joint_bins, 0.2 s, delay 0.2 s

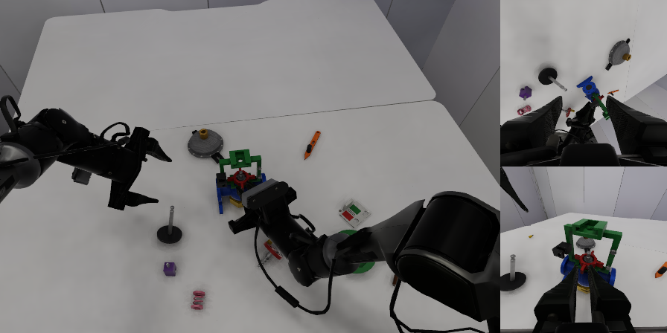R joints 45 127 -54 24 -53 -11, 411 12 81, 87 42 -27, 44 -90 1, 14. L joints -6 106 -79 -35 55 -48, 411 179 146, 22 -49 -84, 84 -35 42, 72. Camera 14 44 688, 60 -6 -80, -10 -99 0

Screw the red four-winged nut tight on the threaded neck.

128 128 128 128 128 128 35 123 147 114 120 131 105 186
